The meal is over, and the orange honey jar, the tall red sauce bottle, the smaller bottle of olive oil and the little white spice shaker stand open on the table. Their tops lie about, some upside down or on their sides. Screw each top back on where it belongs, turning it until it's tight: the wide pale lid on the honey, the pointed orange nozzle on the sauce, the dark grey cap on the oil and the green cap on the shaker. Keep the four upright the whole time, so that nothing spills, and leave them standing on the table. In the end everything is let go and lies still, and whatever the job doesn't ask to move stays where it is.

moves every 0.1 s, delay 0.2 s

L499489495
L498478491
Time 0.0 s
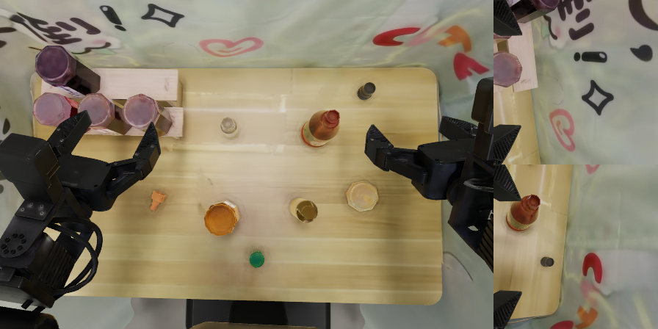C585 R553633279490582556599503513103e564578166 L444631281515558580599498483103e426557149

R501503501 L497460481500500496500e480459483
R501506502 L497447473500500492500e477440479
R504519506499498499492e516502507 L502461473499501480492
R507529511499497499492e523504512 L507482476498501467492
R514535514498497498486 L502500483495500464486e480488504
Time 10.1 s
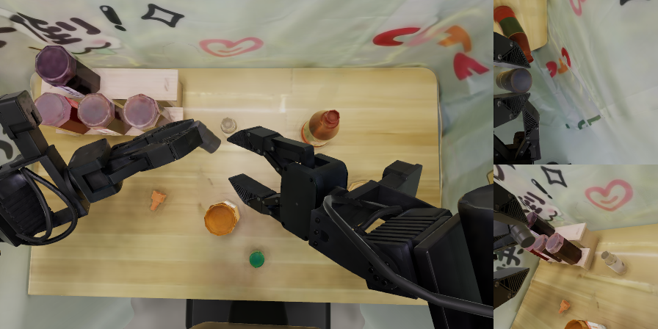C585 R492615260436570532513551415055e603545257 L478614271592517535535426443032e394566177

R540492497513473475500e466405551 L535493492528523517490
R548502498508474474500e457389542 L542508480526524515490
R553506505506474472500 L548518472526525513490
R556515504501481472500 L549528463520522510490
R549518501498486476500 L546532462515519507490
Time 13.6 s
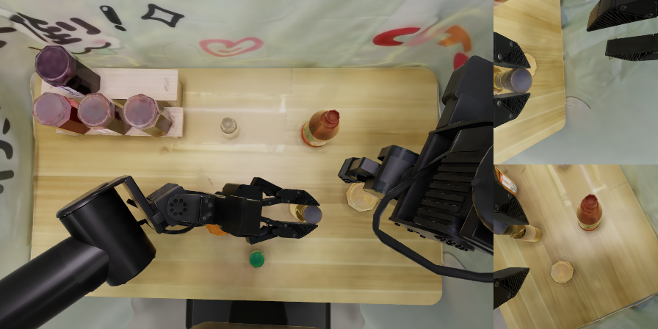C585 R539630253500600500590500457055e570494280 L523651239587548492490500400032e404583197

L499504500
L498504499
L498503499
L498503500
L498504500
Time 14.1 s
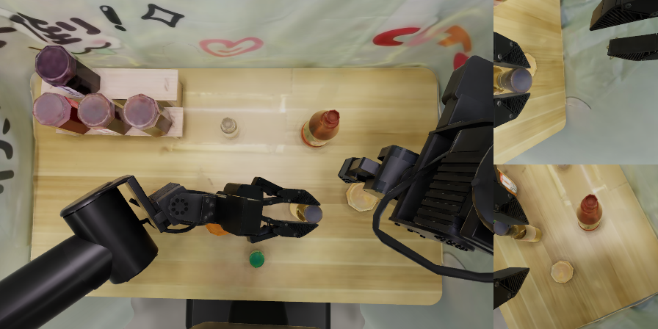C585 R539630253500600500590500457055e570494280 L523651239588547492490501400032e405583197

L498504499
L498504499
L498503499
L498503500499500501515
L498503500499500501515
L498503500499500501514
Re509505499 L499501500500500501506
R494497509500503500500e515502497 L497508500502494502518
R489493516499507500500 L497514500504488502517
R479498516500510500500 L497527496502477502519
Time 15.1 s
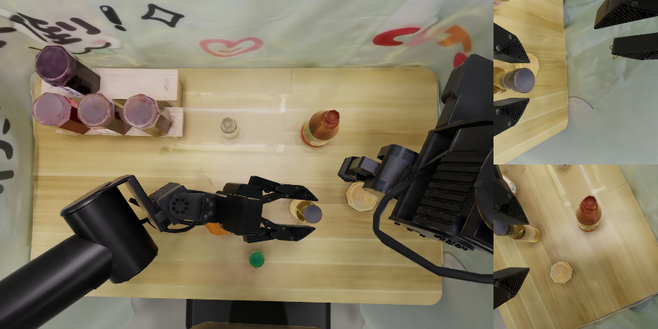C585 R539629253500600500590500456055e571497280 L522653241587549496494503400050e407583194

R473504510501512500500 L497537496501467502511
R470519483500510501500 L500539489497463499508
R472530464500507502500 L504537488495462496500
R478536455497503501500 L505530491495470495500
R484537462497502501500 L505522492495479495500
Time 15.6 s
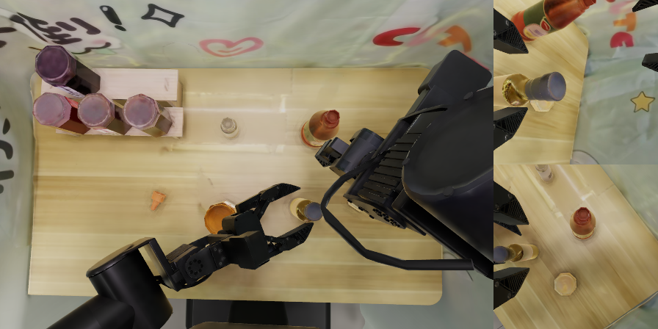C585 R529634253501600503580501440055e570511282 L521668242575549545549506413070e416582180

R492529478 L502512498497489498487
R498520487 L501505497498497500487
R500510498 L499501500500499500460
R501504499 L499501501500499500460e496503507
L500502500500500500460e495502507
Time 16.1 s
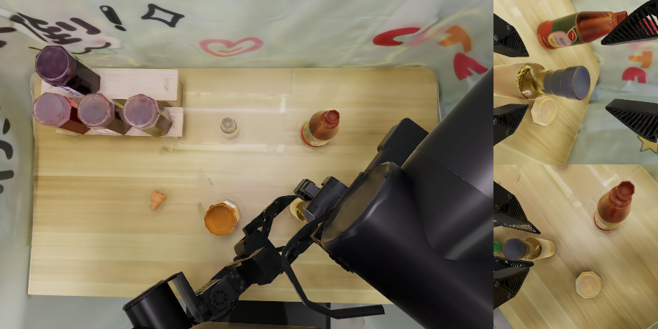C585 R524646244500600500579501438055e565533283 L523674240567548557565500424052e427583176

L500501500500501500460
L499501500500500500460
L499501500499500500460
hold
hold
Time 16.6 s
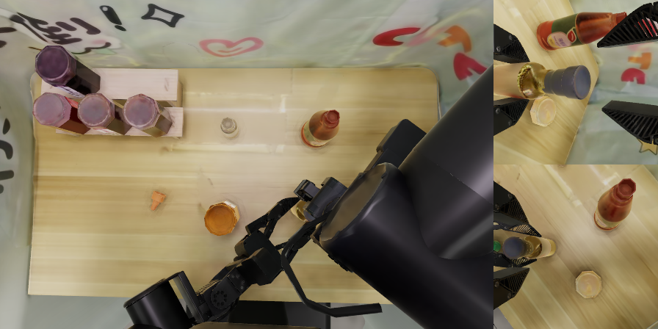C585 R524647244500600500579500439055e564533283 L523674241567547557565500424044e426584177

hold
hold
R495509492
R490518485
R491521485499500500488
R496520492499500500488
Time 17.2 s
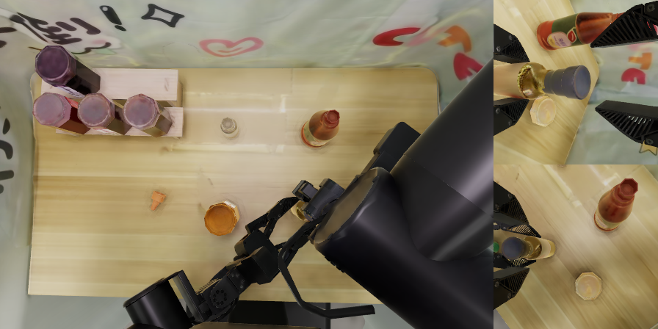C585 R523650242500600501579501439055e563536282 L523674241567547557565500424044e426584177

R500512498499500500460
R502505499499500499460
R501501501500500499463
R501501502501500500469e503504498
R501500502501501500469e504504498
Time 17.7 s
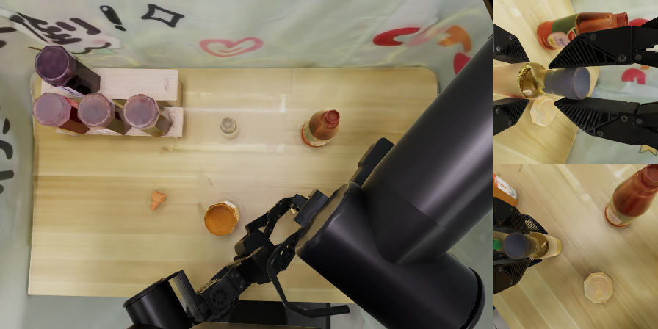C585 R521655239500600499579500439031e560542281 L523674241567547557565499424044e426584177

R501500501500501500469
hold
R501501502
R501501502
R501500502
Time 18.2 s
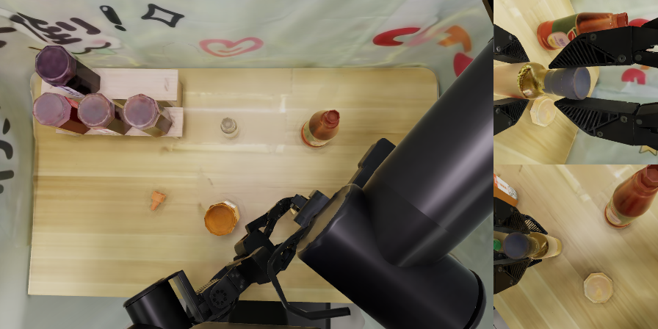C585 R521655239499600500579500439031e561544280 L523674241567547557565499424044e426584177

R501500502
R501500502501510499490
R501500502501519499490
R500502500500523500490
R500504500499523500490
R501505500499523500490e521527478
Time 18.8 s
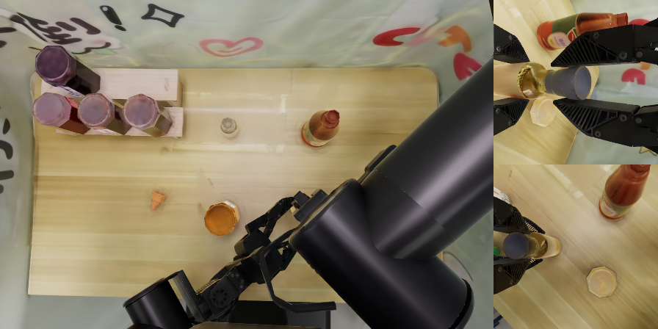C585 R522655239500600501565501424031e567551276 L523674241567547557565499424044e426584177

R501504500500524500490e518525478
R501501500500524500490
R501500500499524500490
R501501499499524500490e512511485
R501503499499523499490e510504492
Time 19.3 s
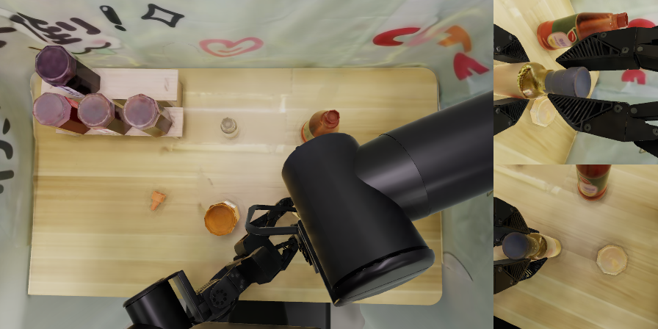C585 R521655240499600501530501405031e577563266 L523674241567547557565500424044e426584177

R502504500499522499490
R503504499499522500490
R503503498499523500490e514495497
R503502498499523499490e513494498
R503501498499522499490
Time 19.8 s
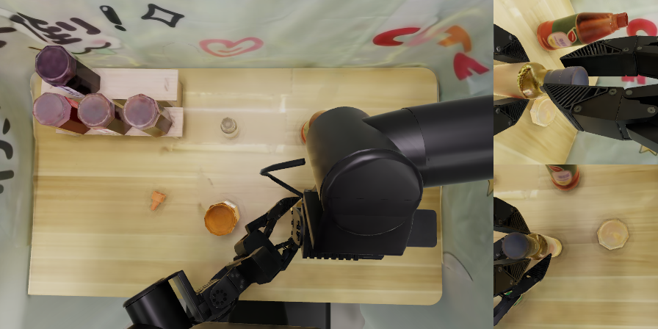C585 R521656240499600501489501401031e583566260 L523674241567547557565499424044e426584177

R503503498499522500490
R503504497499522500490
R502504497499522500490
R502503497499523500490
R500500500500500500490
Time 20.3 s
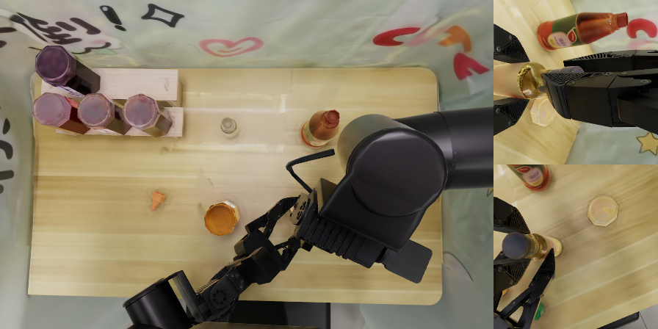C585 R521657240499600501451501413031e589565257 L523674241567547557565499424044e426584177

R500500500500500500490
R500499501500504500490
R500499500500504500490
hold
hold
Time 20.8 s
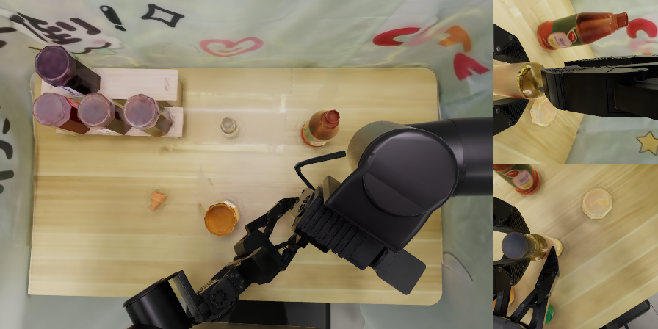C585 R521657241500600502444501417031e592566254 L523674241567547557565499424044e426584177

hold
R500499500500508501490
R500499500499516501490
R500500499499520500490
R500500499500520500490
R500500499500519501490
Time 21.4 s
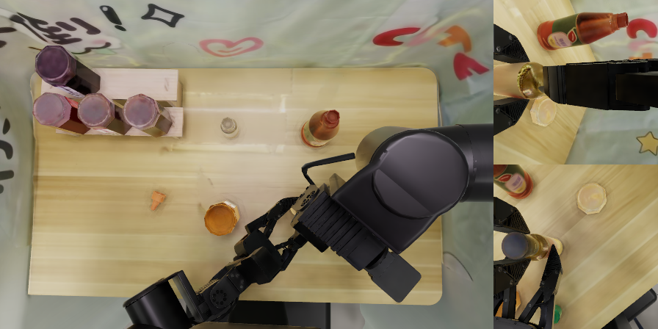C585 R521657241500600501430501429031e595567250 L523674241567547557565499424044e426584177

R499499499499519501490
R499499498499519501490
R499499498500519501490
R499500498500520501490
R498500498499520501490
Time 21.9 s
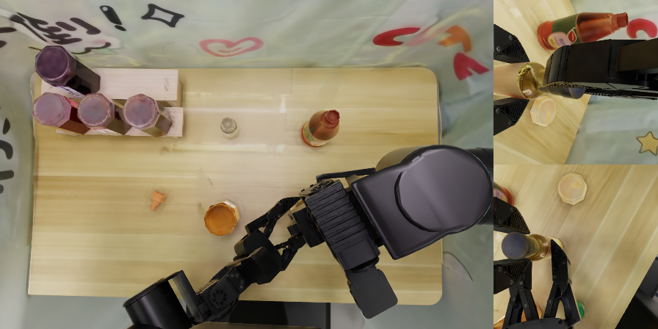C585 R521657241500600502409501458031e600568243 L523674241567547557565499424044e426584177

R498499498499519501490
R498499498500519501490
R497499497500511501490
R497499497499503501490
R500500500500500500490
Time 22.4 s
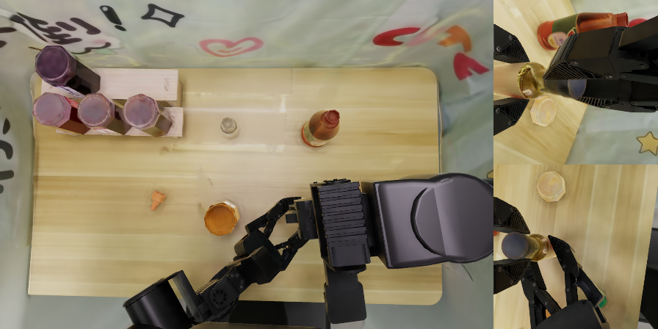C585 R522657241501600502401501488031e603570235 L523674241567547557565499424044e426584177

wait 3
R500500500500509500490
R500500500500519500490
R499500499500523501490
R499500499500523501490
R499500499500523501490
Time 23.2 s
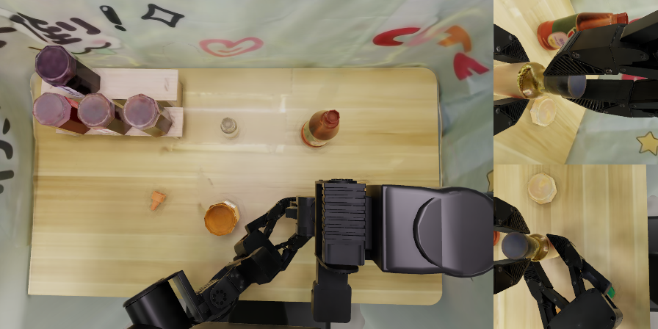C585 R522657242501600502400501510031e603571231 L523674241567547557565499424044e426584177

R498500499500523501490
R498499498500513501490
R497499498500504501490
R497499499
R497499499
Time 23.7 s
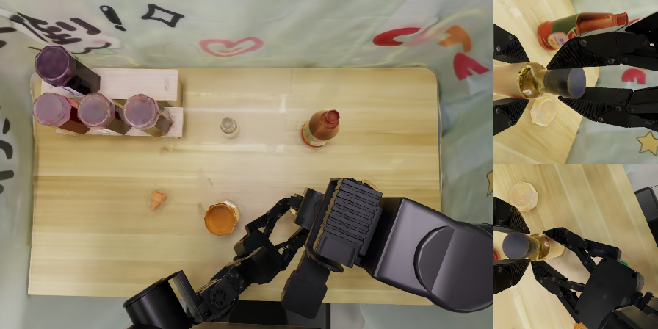C585 R522657242502600502407501537031e604573225 L523674241567547557565499424044e426584177

R497499499
R497499499
R497499499
R497499499
R497499499499499501515 L500500500500500500516
R498499499500499501515 L500500500500500500516
R498499500500500501513 L500500500501500500514
R502500501500500499506 L502496502501500499506
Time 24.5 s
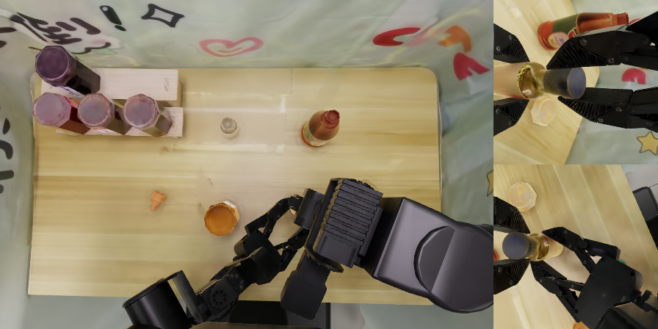C585 R521657241500600502407500537040e603574224 L522675240567549556565500424053e425583176

R503501501 L494489496
R503502502 L487481490
R506499505501495499505 L468473478504503504500
R508496508500491499505 L453468470507505508500e446465485
R515490515500482499507 L440474469513511516500e439460492
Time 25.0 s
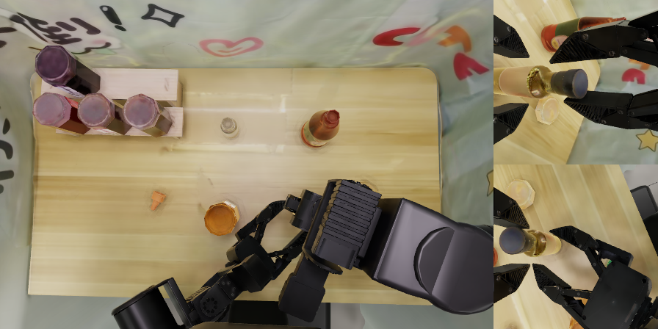C585 R521657241500600501406500534046e604572226 L515669236566549557563503423059e417578174

R519485522501474499505 L437483470519518523500
R522482529502472499505 L438490480521520527500
R521482530502473499500 L442494484520522528500
R522483530503476499500 L450496491519523528500
R521484529503478499500 L455500495518524529500
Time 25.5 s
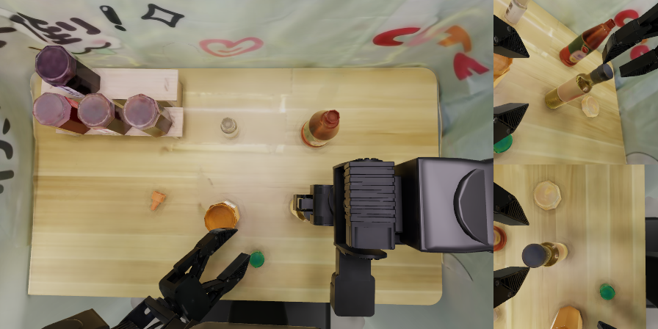C585 R527649246499600498400499490055e608564236 L484663224559559555527550417059e393561173

R520484527502481498500 L461502499517525528500
R519485526502483498500 L465505502515526528500
R517486525502486499500 L469508505513527528500
R517486524502488499500 L472508509512527527500
R516487523501489499500 L474510514512529527500
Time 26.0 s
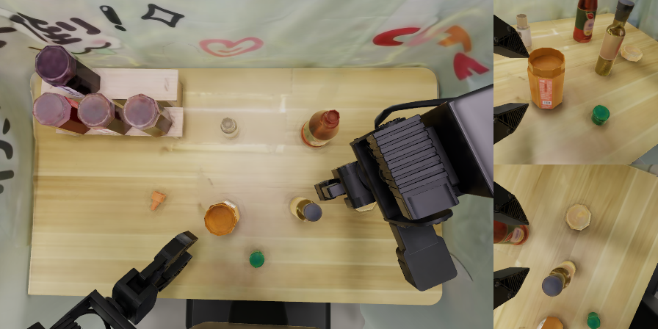C585 R534642256499600499410499456055e610555245 L461667223546574548456566439059e381551180

R516487522501490499500 L475511516511530527500
R515488522502492499500 L475514518508531527500
R515488521502492499500 L476515519507532527500
R515488520501493499500 L477513524506533525500
R514487520501494499500 L479513524505533524500
